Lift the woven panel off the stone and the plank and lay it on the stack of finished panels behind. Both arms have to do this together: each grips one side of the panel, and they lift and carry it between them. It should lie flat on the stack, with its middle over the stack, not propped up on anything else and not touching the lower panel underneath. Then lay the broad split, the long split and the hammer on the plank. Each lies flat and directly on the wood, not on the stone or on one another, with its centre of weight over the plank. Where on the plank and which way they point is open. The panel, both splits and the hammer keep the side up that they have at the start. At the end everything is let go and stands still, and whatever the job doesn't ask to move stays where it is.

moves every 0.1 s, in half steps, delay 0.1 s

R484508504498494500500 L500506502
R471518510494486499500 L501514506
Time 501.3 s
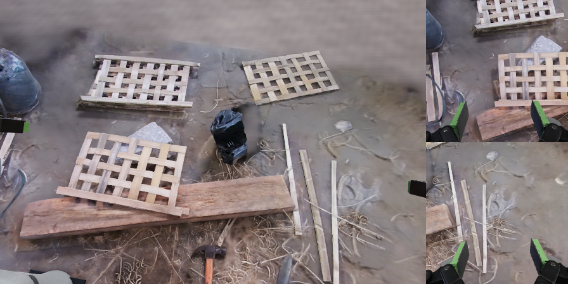C562 R616646299509589545599498485088e577599155 L386644336509588547598500482088e378600187

R428540521488470498500 L504530512496500501495
R391558534482454498500 L507544519494500501495
R355574545475442497493 L508562531492500501489
R335584550474434499493 L511578539490500501494
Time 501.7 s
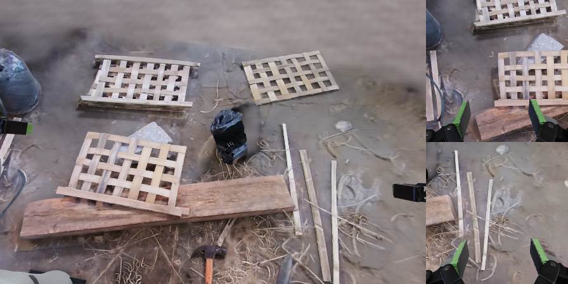C562 R605652301504592540600494503087e582595158 L387649337508589545598500482082e378597189

R325586549472430500490 L514590545488500504488
R325586547470430500500 L518596546486500504494
R324580541470428500494 L520598548486502504488
R322572541469428498500 L523600550486502502494
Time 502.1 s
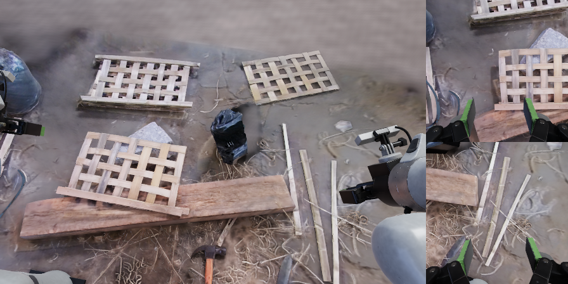C562 R580666305494596526592495538077e592586171 L387662343507591540598500482070e379588199

R317568536480434505493 L525600549486500502488
R313566532491442509500 L525600549486500502493
R311564522502448516492 L525598549486500502489
R314560512506452517500 L523596550488500502494
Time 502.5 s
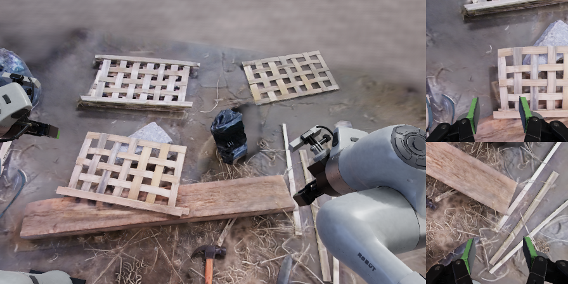C562 R554677309486598516576500565070e595577189 L389678348506594533598500482058e380579215

R314554498509454519494 L523594552488500502489
R313552490509454519500 L523594553488500502494
R314552484509456519494 L523592553488498500489
R314554480509458519500 L523592553488498500495
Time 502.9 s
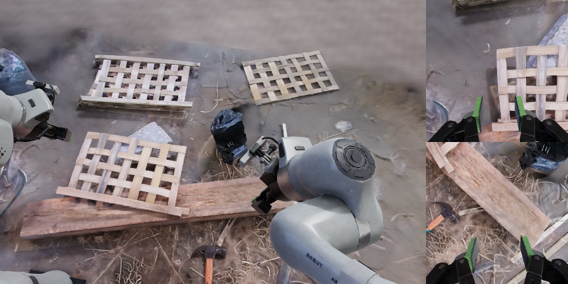C562 R527685307473595516558502581063e593573203 L391692353504596528598501481046e381574234

R314560484509460519493 L523586550490498499492
R313564488508460517500 L522580546492498499500
R328576496508460515494 L520572542494498499500
R343586502508462515500 L519566538
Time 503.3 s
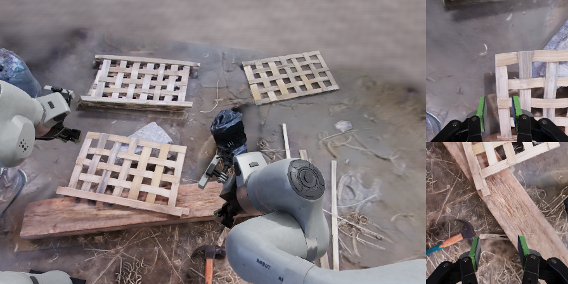C562 R501694302461591514540503592056e584573217 L392705358503597523598501481039e384572251

R371592513508466513500 L516556532
R394594522510468513500 L516550528
R423580526509476509500 L513538523
R441562526507482507500 L511528521
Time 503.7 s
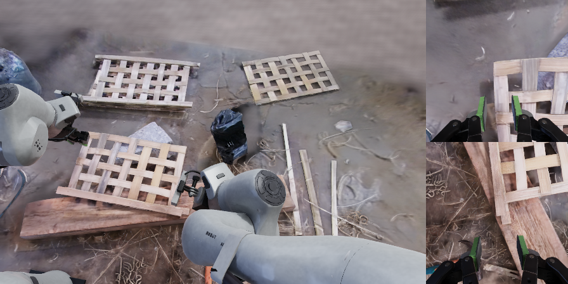C562 R486708301453588509522502597054e569576229 L393714361503598521598501483039e385574262

R458534520505490505500 L510514517
R470512514505496505500 L510504515
R479496509503498506500 L510498513
R485490506 L509494511
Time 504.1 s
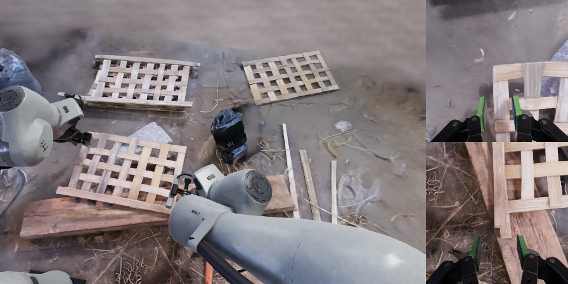C562 R482713303452588508518501598054e562579234 L393716362503598521599501483039e386574266

R487490506 L509494509
R489492506 L507496507
R491492505 L505498505
R494496503
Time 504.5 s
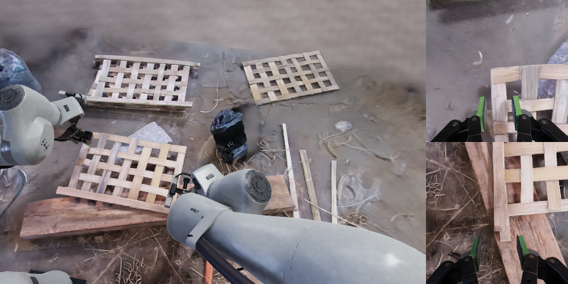C562 R481712304451587508518500598054e562579235 L394715363504597522598500482039e386574266

hold
hold
hold
hold
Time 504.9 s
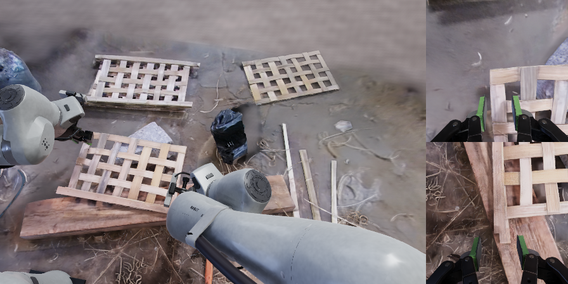C562 R480712304451586509518500598054e562579235 L394715363504597522598500482039e386574266

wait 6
R495520507 L501516504
R487538512502498498500 L499534506
R481548512 L499544508
R476552515 L499548510
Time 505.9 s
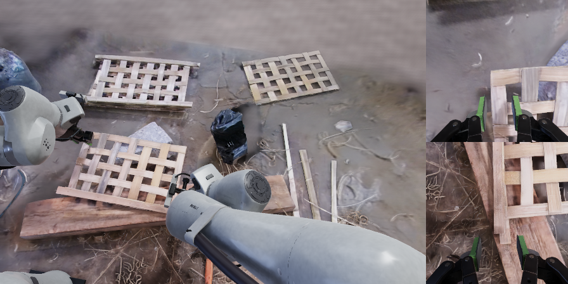C562 R480715304451587508517500599054e560580236 L394718363504597523598500482039e387575269

R475546513 L501540510
R477534513 L503532510
R481524512 L505522509
R485518510 L507518507
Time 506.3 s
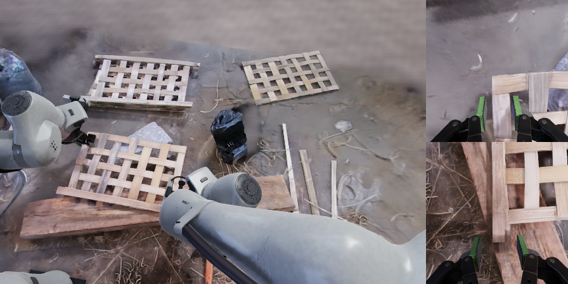C562 R477721305452587508517500599054e555583240 L393724364504597522598500482039e388577275

R489510509 L506510503
R493504507 L508506501
R497502506500500500487 L508502499502500498494
R497500506500500500487 L508500499502500498494
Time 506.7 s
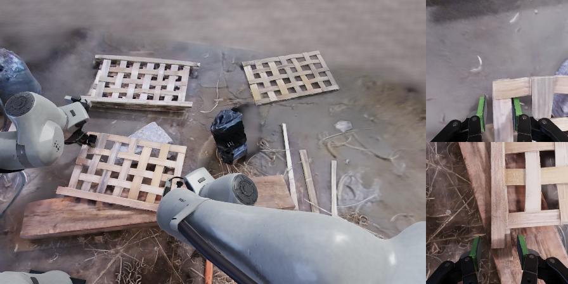C562 R476723305451587508517500599053e554585241 L393725365504597522598500482038e389578277

R499500504500500500474 L506500499502500500488
R499500504500500500486 L504500498500500500494
R499500504500500500474 L502500498500500500489
R498502502500500500484 L501502496500500500494
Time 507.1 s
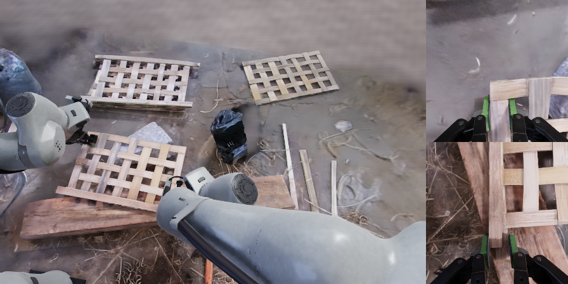C562 R476722306451587508517500599031e554585242 L394725365504597523598500482026e389578277

R500502502500500500470 L499502496500500500473
R500502502500500500470 L499502496500500500474
R500502502500500500470 L499502496500500500474
L499502496
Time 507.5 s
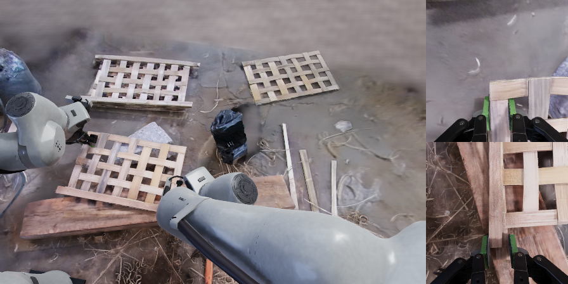C562 R476722306451587508517500599031e554585242 L394725366504597523598500482026e389578277

L499502496
L499502496
L499502496
L499502496
L499502496
L499502496
L499502496
L499502496
L499502496
L499502496
L499502496
R500482500 L500482498
R502462502 L498462500
R502428512 L499428510
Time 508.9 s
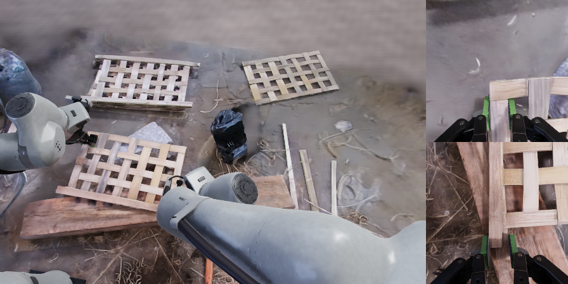C562 R476722306451587508517500599031e554584241 L394725366504597523598500482026e388578276

R503394522 L499394520
R506374550496502502490 L502376550496500501490
R511364573497502504490 L509372573
R517390603497502504490 L513400603
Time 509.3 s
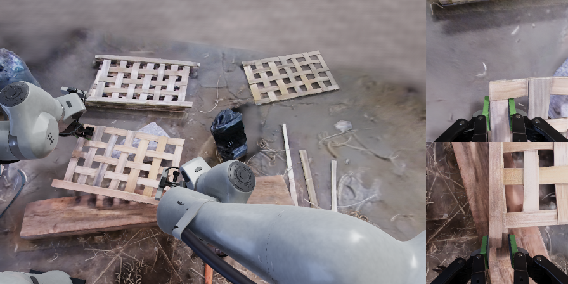C562 R475712312452588508516500599031e558583241 L393714371504597523599500483026e387576273

R518420627 L514430627
R514450643496500502490 L513462644
R512472654 L510486656494500501490
R509488662 L510502668492500501490
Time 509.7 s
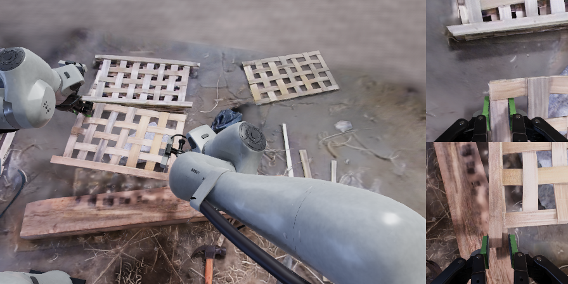C562 R478702331449586506515501599031e560583245 L395705388504597524599500484026e388578277

R507496666498502496490 L508508674492500501490
R506496671497500494490 L509508676494500501490
R506492671 L509504676
R506488669 L509498676
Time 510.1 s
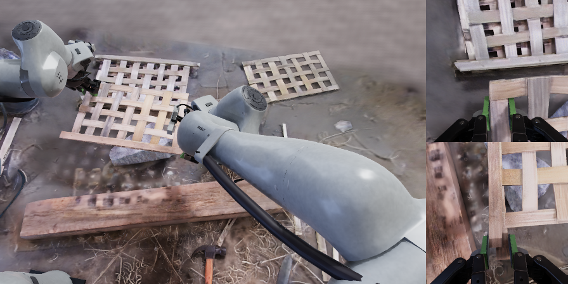C562 R480703354449586505514502599031e557592257 L396707410503598522599501485026e390587293

R505484667 L511494676496500499490
R505484667497502494490 L511494678
R505486667497502494490 L513496678
R506500658497500494490 L512510670496500497490
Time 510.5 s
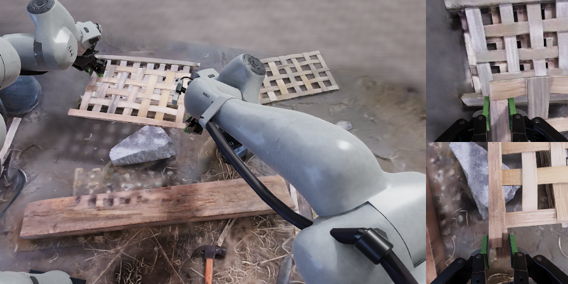C562 R481703376449586504513504599031e555605270 L396707432502598521599501485026e391601308

R505514651499500494490 L513522662
R503538617499500492490 L511542630
R499554585499502492490 L509554600
R496566549501502492490 L506564566
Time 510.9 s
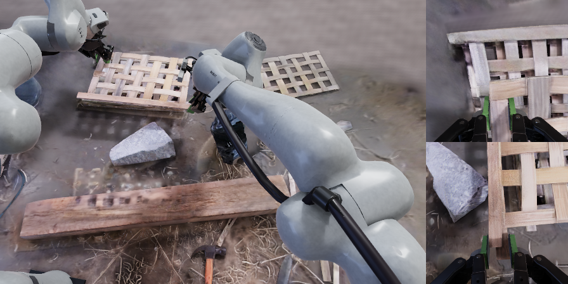C562 R483709395448585503513505599031e555623282 L397715449503598519599500486026e391619320

R495568525501502492490 L505564542
R495552511501502492490 L506546528
R497536506501502492490 L507530523
R499518506503500492490 L509510523
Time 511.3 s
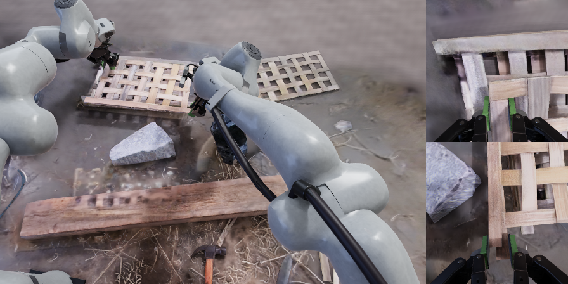C562 R482722397448586502514506599030e554634286 L397728451502598517599500486026e391631325

R499508508503500492490 L509498523
R501502508503500494490 L509492523
R501502506503500494490 L511490523
R501496506503500494490 L511486523
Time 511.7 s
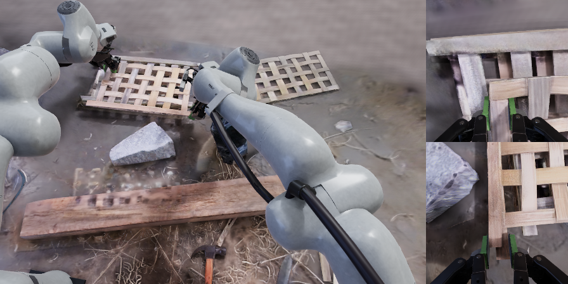C562 R482725397449586502513506599030e554637287 L397732452502598517599500486026e391633326

R501492506503500494490 L511480521
R501490504501500494490 L511480521
R501490504501500492490 L510480519
R500488502501500492490 L510480519
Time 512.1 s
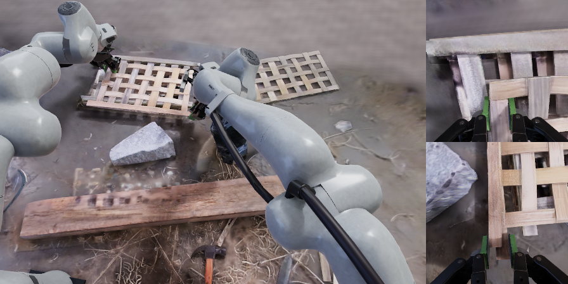C562 R482725397449586503513505599031e554637287 L397732452502598518599500486026e391634326

R500488502501500494490 L510480519
R500490500 L510482517
R498494496 L507486511
R497498492 L505490505
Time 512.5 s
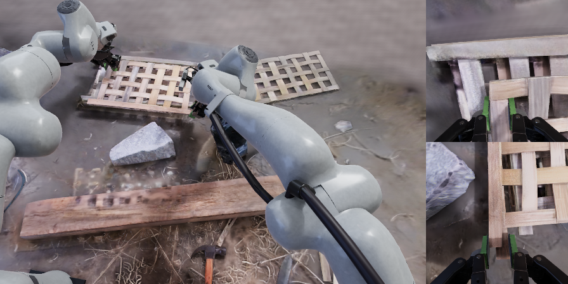C562 R483724399451587504514503599030e554638287 L398730454503598520599499486026e391635326

R497500490 L504494501
R497502490 L502496498
R499502490 L501498496
R499502492 L501498496
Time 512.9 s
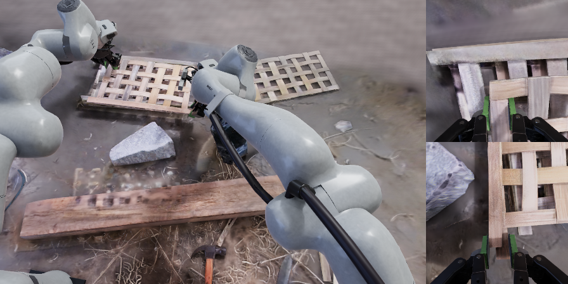C562 R482724399451587504514504599030e554638287 L398730455504598520599499485026e391636327

R499502492 L501498496
R499502492 L501498496
R499500494 L502498498
R499500494
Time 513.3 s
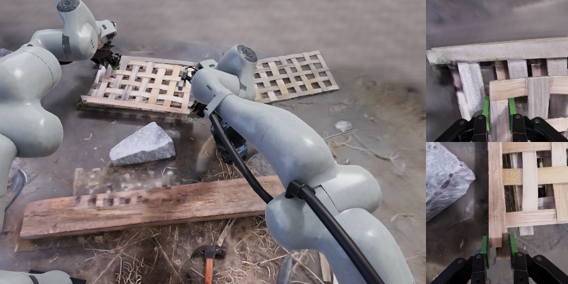C562 R482724398451587503514504599030e554638287 L398730455504598519599499485026e391636327

R499500496
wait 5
R502496500
R502496500
R502496500500500500522 L500498498500500500514
R502496500500500500522 L500498498500500500510
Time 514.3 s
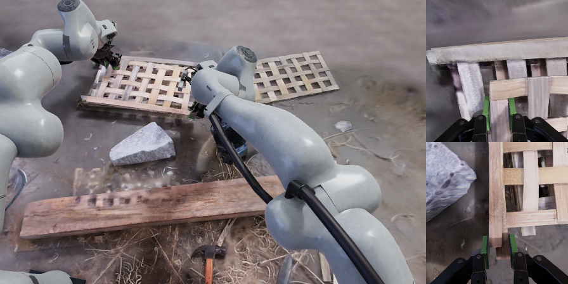C562 R482724398451587503514505599030e554637287 L398729455504598519599499485026e391636327

R500496500500500500522 L500498498500500500510
R502498500500500500514 L498500496
R504488503 L493488493
R506478503 L491476489
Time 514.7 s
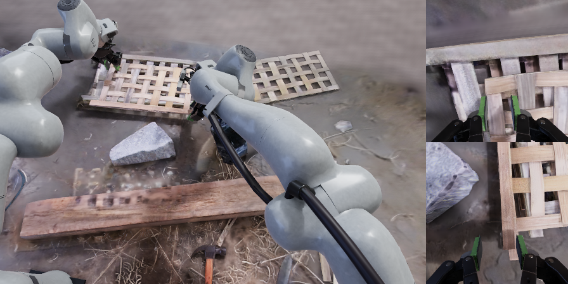C562 R481723397451587503513504599052e554636286 L399728455504598520599499485036e392634326

R506444503 L491432475
R508414501 L493394459
R512384486 L510382420494498503500
R519368473 L527386384492498503500
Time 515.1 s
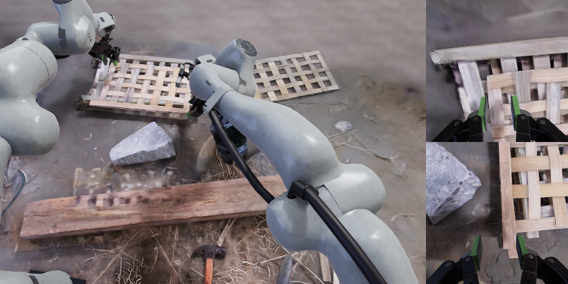C562 R480714397450587503511503599052e554630285 L399717454505598521599498485036e392626323

R531376440493518495500 L554428340488498504500
R539388408489532491500 L570466309486496504500
R548422373486544488500 L581496296489496506500
R555448350486550486500 L580510294491496507500
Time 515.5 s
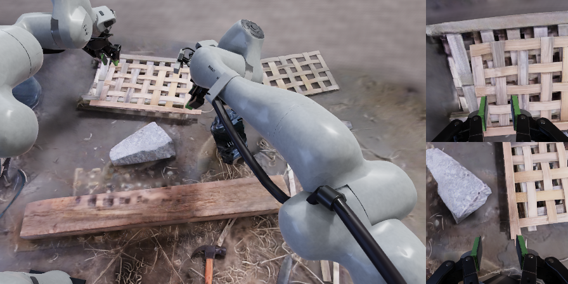C562 R483695389451587504520507598052e556612276 L410706434506599515599496485036e396606312

R568474336486554484500 L577512298493496507500
R577488333486558484500 L573506303495496509500
R594498341488560483495 L572502309497498508505
R604500351488562483495 L573498313497498508505
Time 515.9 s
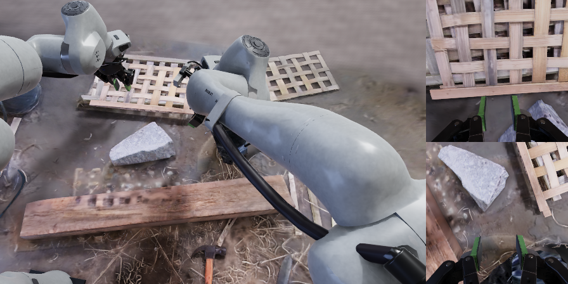C562 R490692365460591507543512589052e560592258 L425708406505600508599496488036e399591297

R618502368488560485494 L575496317499500508505
R626500381490560487500 L578494321499500508500
R634502398491558491500 L582494324499500508500
R638502410493556491500 L582492326501500506500
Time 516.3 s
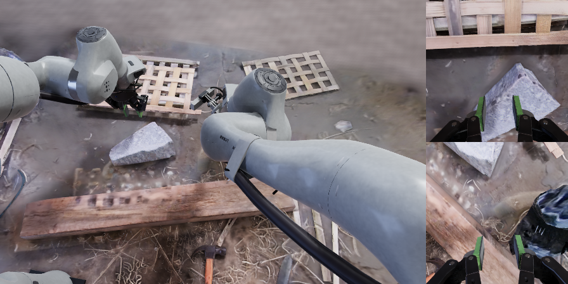C562 R507695344471595509566513574046e569580243 L438709379504600502599497490041e400582283

R641504421493552493500 L583492330501500506500
R640504431495550493500 L581492332503500506500
R642504441495550495500 L581492334503500506500
R645504451497550494500 L582492338503502506500
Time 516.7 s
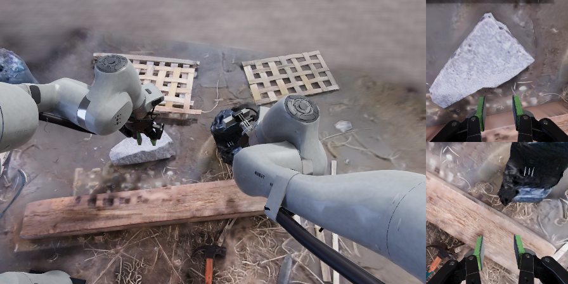C562 R528699330479597508581513557046e580575232 L452709352502600497600498492041e400577271

R648504457497552494495 L584492340502502504500
R650504460497552492495 L586490340502500502500
R648504461497554492494 L588490339502498502506
R646502463497554492500 L590490337500498500506
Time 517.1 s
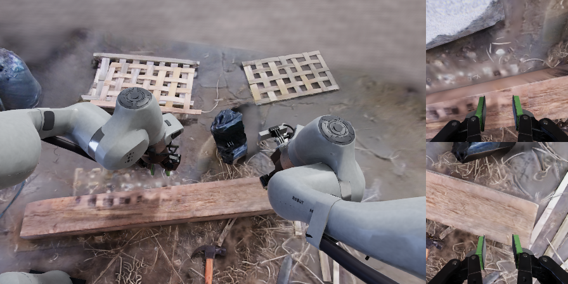C562 R551703320487599507592510537041e588573223 L465710327500600494600500492041e399575262

R646502463497554492500 L592490337498498500506
R648502463495552493500 L592490337498498498500
R650502460495552493500 L592490337498498498500
R650502460495550493500 L592490335496498501500
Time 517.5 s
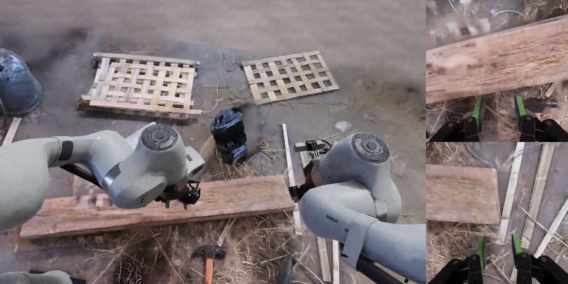C562 R572708310494600504599506515040e594572216 L479710301499600491600500493047e400574256

R645510465497550492500 L592496337496498501500
R639520468497550492500 L594502339496498501500
R614532479499544492500 L587522362496496499500
R592542492499538494500 L582542385
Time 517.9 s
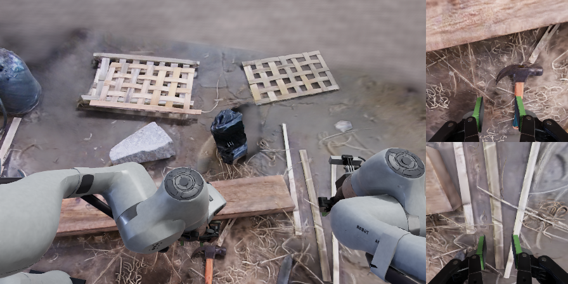C562 R592713301498600499600502494040e595573212 L490710276498599488600501493047e403574252

R560540510503528496500 L569556429
R542538525503520496500 L555562461
R531526534505514493500 L545548486
R527514539505512493500 L540528497
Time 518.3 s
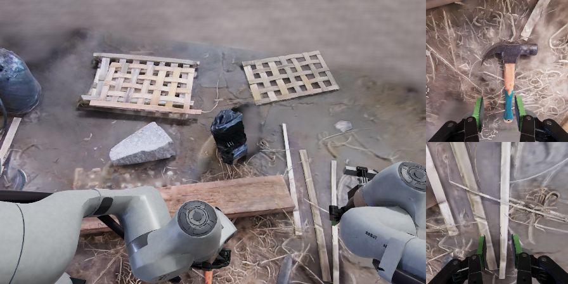C562 R597719297498600498599502487040e595573213 L494717266498599486600501495047e407576254

R525504541505510495500 L536512501
R523498541505510495500 L535502504
R522496542505510495500 L533498506
R521496538503508496500 L531498504
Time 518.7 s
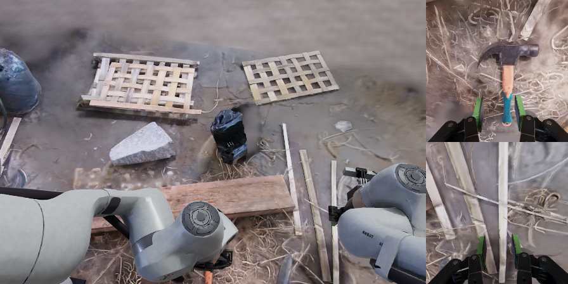C562 R598720298499600499599501485040e595573216 L496719266499599486600501495047e410577256

R520498528501506496500 L527502503
R514500518 L518504502
R507502507 L510506501
L502506502
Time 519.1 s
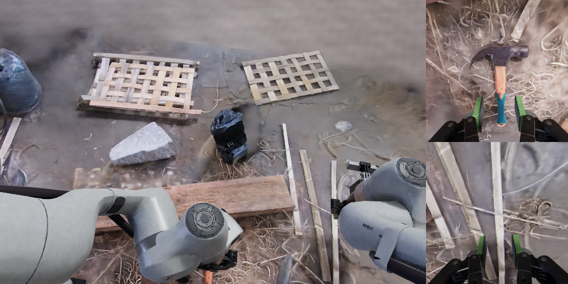C562 R600719302501600500598499482040e594573219 L499718266500599487600499495047e411577256

hold
R496498497 L496500502
R496496497 L496496502
R496496497 L496496502
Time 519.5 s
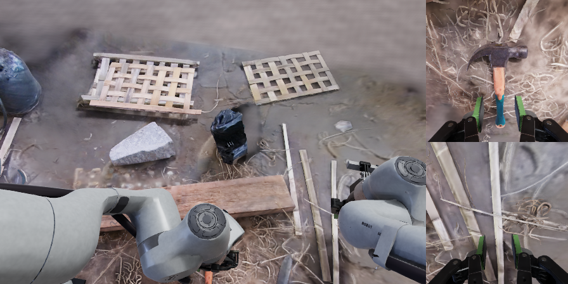C562 R600720302501600500598499482040e594573220 L499719266500599487600500495047e412577257

R496496497 L496496502
R496496497 L496496501
R496496497 L496496501
R496496497 L498496500
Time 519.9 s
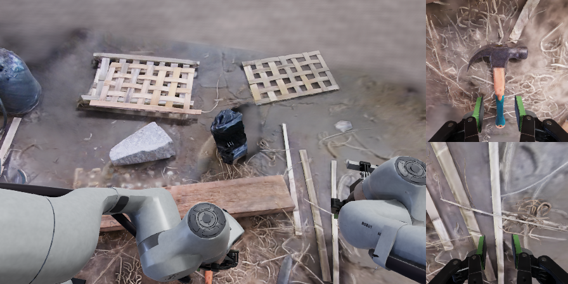C562 R600720302501600500598499482040e594573220 L499719267500599487600500495047e412577257

R496496497 L496496501
R496496497 L496496501
R496496497 L496496501
R496496497 L496496501
R496496497 L496496501
R498498496 L496496501
R498498496 L496496501
L496498501
L496500499
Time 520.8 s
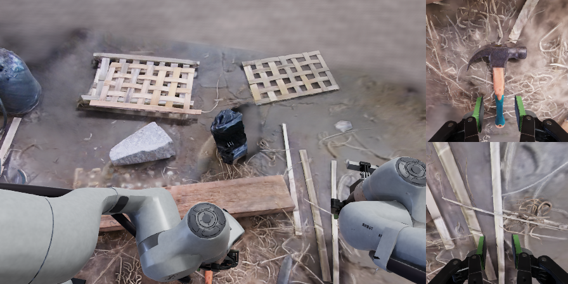C562 R600719302501600500598500483040e594573219 L500719267500599487600499495047e412577257

L494500499
L494502499
L494500499
L496500499
hold
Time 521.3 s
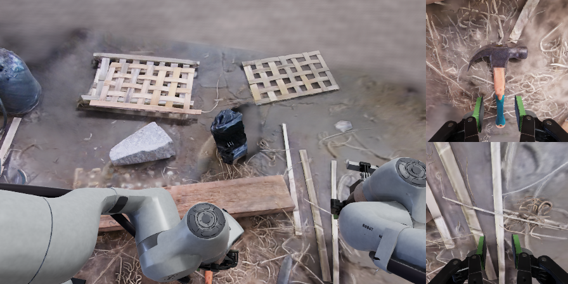C562 R600719302500600500598500483040e594573219 L499719267500599487600499495047e412577257

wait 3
R500522500 L500522498498500502500
R500544500500500502500 L502542498
R500570500 L502566498
R500594502 L508588497496500501500
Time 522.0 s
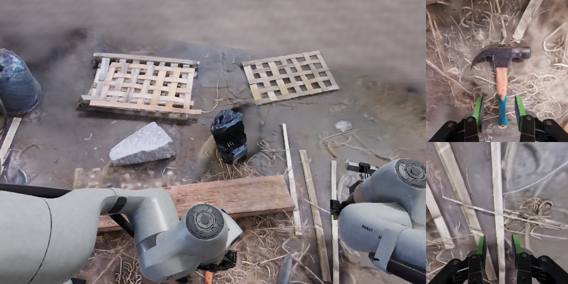C562 R599721301500600501598500482040e594573222 L497720267499599488600501494047e413578258

R502594504 L514590498
R505586507 L516584500
R507566509 L516568502
R508550513 L519554504
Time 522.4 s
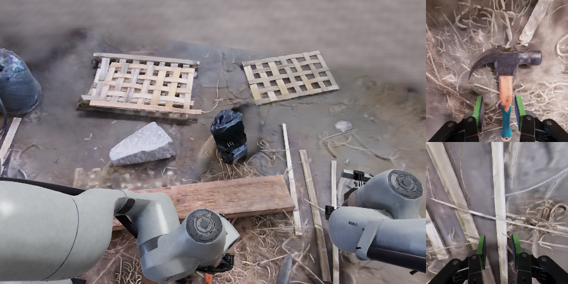C562 R599732300499600500598501482040e591574231 L496730266498599486600501493047e417580261

R506538517 L521542503
R505534520 L523538505
R505528520 L523532503
R506524517 L523528503
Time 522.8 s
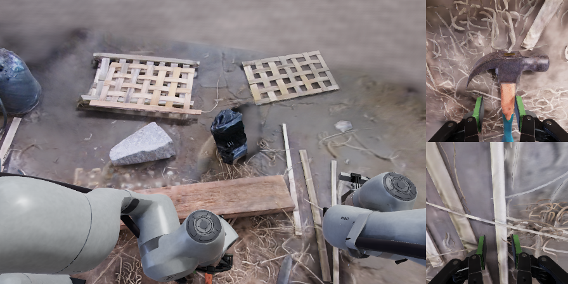C562 R599735300499600500598501482040e589575237 L496732266498599486600501493047e420582263

R508520515 L523526503
R510518515 L523524503
R510518515 L523524503
R510518515 L520524499
